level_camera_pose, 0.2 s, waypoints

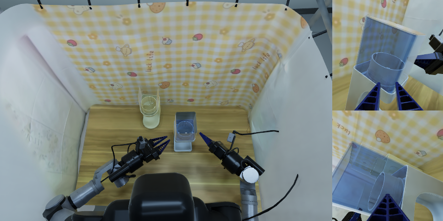R 164 1055 318, -64 7 77, 41 87 26, 0. L -5 1048 290, 82 -3 57, 53 -32 -78, 23. Camera 1283, -1 92 39, 100 1 0
R541764329436507577541587526000 L499762323582497557553468422023

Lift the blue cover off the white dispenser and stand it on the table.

R541761330436505577537589525000 L498760325582494558549455426010
